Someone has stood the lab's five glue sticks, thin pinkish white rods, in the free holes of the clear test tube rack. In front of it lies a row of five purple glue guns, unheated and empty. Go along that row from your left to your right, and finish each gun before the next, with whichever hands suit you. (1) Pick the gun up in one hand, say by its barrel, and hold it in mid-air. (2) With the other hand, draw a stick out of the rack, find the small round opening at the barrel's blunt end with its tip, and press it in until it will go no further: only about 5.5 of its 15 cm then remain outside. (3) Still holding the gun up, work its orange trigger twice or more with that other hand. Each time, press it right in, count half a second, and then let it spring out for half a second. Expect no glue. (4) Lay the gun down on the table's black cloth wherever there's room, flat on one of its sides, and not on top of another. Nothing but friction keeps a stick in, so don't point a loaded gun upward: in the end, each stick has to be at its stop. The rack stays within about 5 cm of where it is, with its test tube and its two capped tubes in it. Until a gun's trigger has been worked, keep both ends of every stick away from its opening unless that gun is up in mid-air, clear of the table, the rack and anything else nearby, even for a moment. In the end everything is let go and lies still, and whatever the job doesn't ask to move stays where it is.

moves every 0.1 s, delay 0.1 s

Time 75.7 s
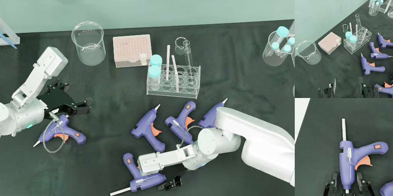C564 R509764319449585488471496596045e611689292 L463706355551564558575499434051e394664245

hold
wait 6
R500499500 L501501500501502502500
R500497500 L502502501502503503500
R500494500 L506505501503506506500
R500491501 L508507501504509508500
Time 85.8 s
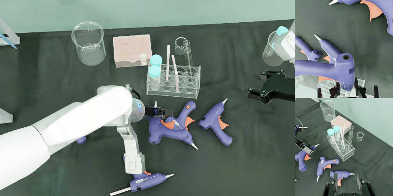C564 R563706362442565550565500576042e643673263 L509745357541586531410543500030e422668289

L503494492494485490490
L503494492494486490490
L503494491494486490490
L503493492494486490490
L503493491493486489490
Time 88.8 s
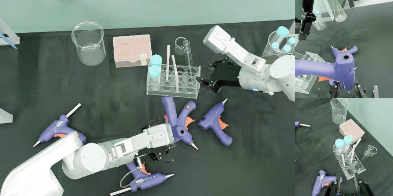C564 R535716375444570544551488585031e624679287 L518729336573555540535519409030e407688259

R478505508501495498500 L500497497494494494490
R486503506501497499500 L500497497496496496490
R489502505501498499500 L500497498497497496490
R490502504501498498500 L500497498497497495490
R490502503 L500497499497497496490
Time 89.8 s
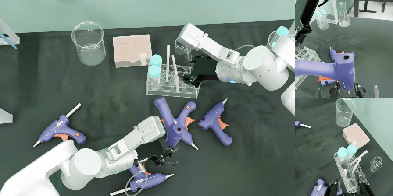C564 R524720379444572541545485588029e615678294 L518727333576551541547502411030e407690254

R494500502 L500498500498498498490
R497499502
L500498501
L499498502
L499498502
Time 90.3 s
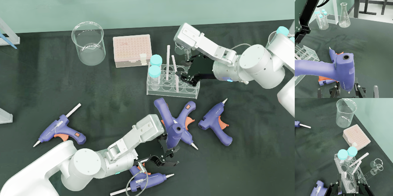C564 R523720379444572540544485589026e613678295 L518727333576550541548499412030e407690254

hold
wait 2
R498506501
R496511503
R494522505
R493529506499500501500
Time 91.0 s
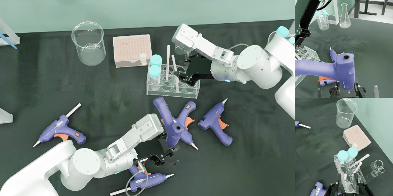C564 R521723381443571541544484589026e612679295 L518727333576550541548499412030e407690254

R495529504
R498525503
R499517502
R500512501
R500506500500500500474
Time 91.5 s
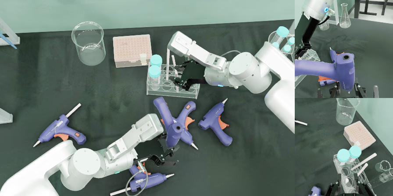C564 R519733383442571540543485589026e609682296 L518727333576550541548499412030e407690254

R500504500500500500474
R501502500500500499486
R501502500500500499495
R501502499499501500495
R501502499499501500495
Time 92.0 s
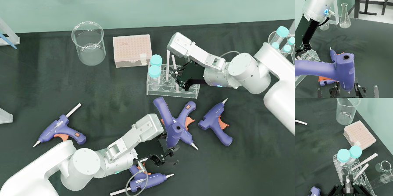C564 R519733383442571540543485589006e608682296 L518727333576550541548499412030e407690254

R501499500
R502495501
R502482502
R502468503
R501459504
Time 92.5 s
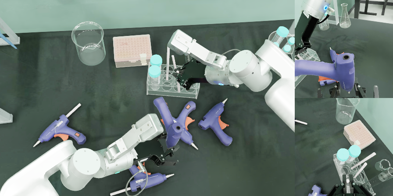C564 R520728383443572539544486589006e609680297 L518727333576550541548499412030e407690254

R500458503
R500459503
R500459498502499501495 L501500500
R501459494 L502500501
R502463493502498500495 L502500501
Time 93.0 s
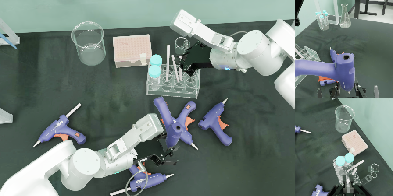C564 R521710382443572539543486589006e611673297 L519726333576550542548500412030e407690254

R503466487502497501495 L503501501
R505469480503497501495 L504501501
R505472477503496501495 L504501501
R505474475503496501495 L505501502
R506475473503496501495 L506501503
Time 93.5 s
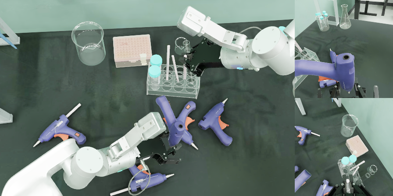C564 R522696371440570538537483591006e618669294 L520726334576550542548499412030e408691255

R507476471504495501495 L506501503
R505484481503497500495 L504501502
R505484481502497500495 L504501502
R505480475503496501495 L505501503
R507476471504495501495 L507501504
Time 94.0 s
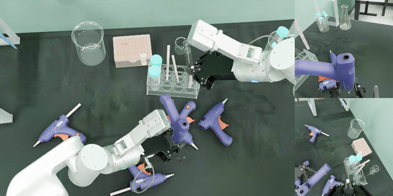C564 R525687359436568536531479593006e626666289 L523726335576550541548499412030e410693257

R505484481502497500495e513489489 L505502503
R505484482502497501495e513488489 L505501502
R506480476504496501495 L505501503
R507477471504496501495 L507501503
R504484481503497500495 L504501502
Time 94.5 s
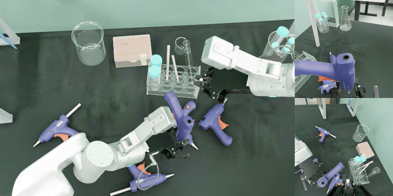C564 R528679346433566534524476594006e633663282 L525726337576550542548499412030e412694260

R504486483503497500495 L504501502
R504486480503497501495 L505502503
R504485480503497501495 L505501502
R503487484502498501495e509490488 L504501502
R502490489502498501495e507490491 L503501502
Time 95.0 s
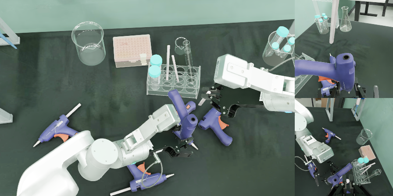C564 R529673337430564533520473594006e637661277 L527726338576550541548499412030e414695261

R503494491 L503501501
R502497490502499500495 L502501501
R501497491 L502501501
R501497493501499500495 L502502501
R501497493 L503502501
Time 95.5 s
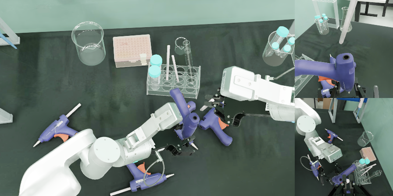C564 R530672333430563533518471594006e640659274 L528726339576550541548499412030e415696262

R500500495501499500495 L503501501
R499503496 L503501501
R500503498
hold
hold
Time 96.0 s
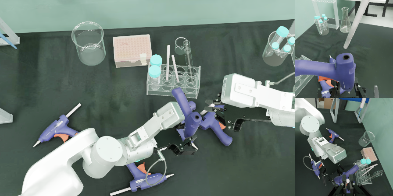C564 R530673332430563533517470594006e640659273 L529726339576550541548499412030e415696263

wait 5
R499501501
R498502501
R497505501499499500495
R496507501
R497507501
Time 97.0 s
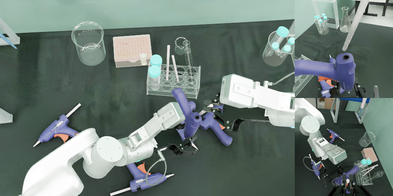C564 R529674332429563532517471594006e640659273 L529727339576550541548499412030e415696263

R498505501499500500495
R499505500
R499506500
R499504499
R499503497
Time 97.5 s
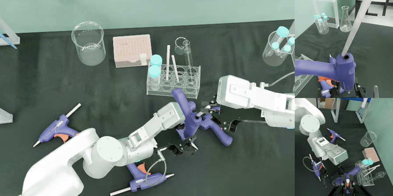C564 R529676332429563532517471594006e640660273 L529727339576550541548499412030e415696263

R499502497498500500495e501495498
R500502498e501494498
R504500507491498502495 L500498500
R506498514485496505495
R506499518484496505495
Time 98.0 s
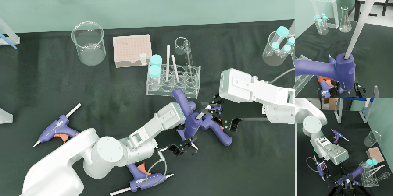C564 R530676334426564522514483598006e639658275 L529727339576550541548499412030e415696263

R504500515487497504495
R503501513489498503495
R502501507493499502495
R502501506495499501495
R501501505495498502495
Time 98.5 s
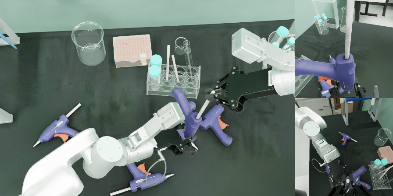C564 R531676339422562508511500599006e635658280 L529726339576550541548500412030e415696263

R501502506494498502495
R502502507494498502495
R502502507494498502495
R501502506495499501495
R500501503497500500495
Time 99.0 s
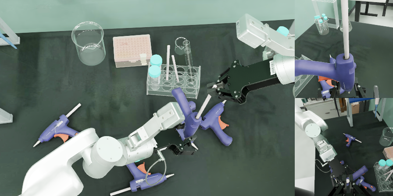C564 R532677342420560500508511599006e633658282 L529726339576550542548500412030e415696263

hold
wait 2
R499502500
R498506499
R497515498501500500495
R496522497
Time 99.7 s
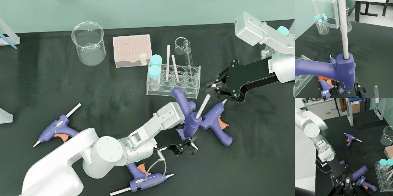C564 R531680342420560500508510599006e633659283 L529727339576550542548500412030e415696263

R496528497
R496530497
R497530496
R497529496
R498524497
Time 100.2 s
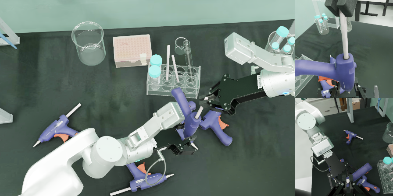C564 R529693341420560500508510599006e633663282 L529727339576550542548500412030e415696263

R498519498
R499512499
R499509499
R499505499
R500503499
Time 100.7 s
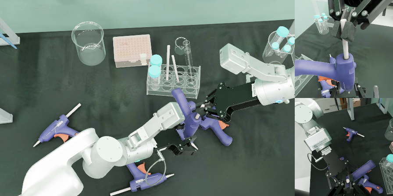C564 R529698341420560500508511599006e633665281 L529727339576550541548499412030e415696263

R500502500500500499514
R501502500
R502499500500500499519
R502496500500500500510
R509489501500500500523
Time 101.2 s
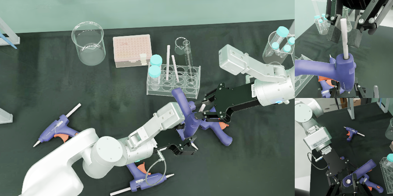C564 R529698340420560500508511599026e634665281 L529726339576550541548500412030e415696263

R515482501500500500518
R517481504499501502518
R516485503497502503509
R512493503494503504507
R508498502493503505500
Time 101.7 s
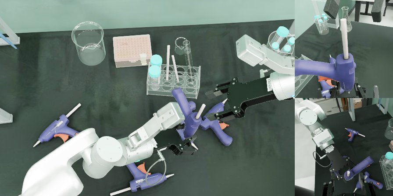C564 R536691340418557497508516598052e636664279 L529727339576550541548500412030e415696263

R506502502492502505500 L500499500502501500490
R506503501492502504500 L501498500503501499490
R505503502492502504505 L501497499507503498490
R505503501491502505505 L501496498510505496490
R505504501491502504505 L501497496512506496490
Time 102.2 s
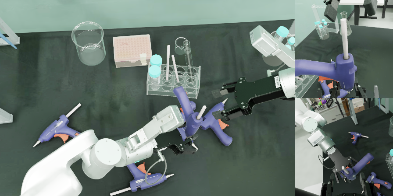C564 R538692341413549493510531594057e636665278 L530724339580542542544507410030e414696262

R505504500492501504500 L500498497514506496490
R505503500492501504500 L500497496514506495490
R505504501491501504500 L500498496514505495490
R505504501491501504505 L501498496514505495490
R505504501491501504505 L501498496515505495490
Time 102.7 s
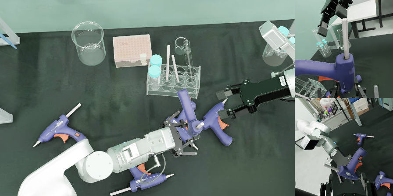C564 R541693341410541487508546589061e635667279 L532720337588523543536528411030e413696258

R505504500491501504506 L500497497515504495490
R504504500491501504500 L501497496515503494490
R504504501491500503500 L501497496513503495490
R505504501491500503500 L502499496511502496490
R502504500491500503500 L501499498508501497490
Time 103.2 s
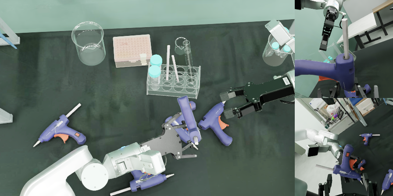C564 R543694341407532482505560580067e634669280 L532716336591503541535548419030e414698257

R499505499492500503500e497498505 L501502498504501498490
R486507497495500502500e496500505 L500502499
R477509496 L500502499
R471508492 L500502499
R474508493 L500502499
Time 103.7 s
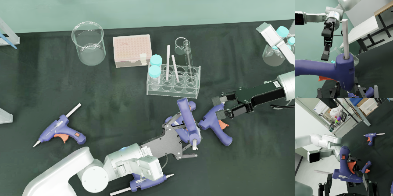C564 R536697340406529480504565575067e632670282 L532716336591500541535550421030e415699257

R478506494 L500502498
R486504496 L500501499
R489503496
R489503498
R489502497
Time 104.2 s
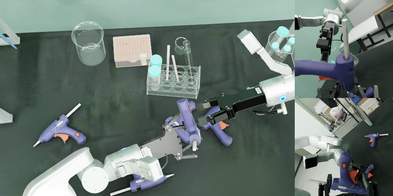C564 R528700338406529480504566575067e630672284 L532717336591500540535550421030e415699257

R491501498
R492502498
R493502498
R493501498
R493501498
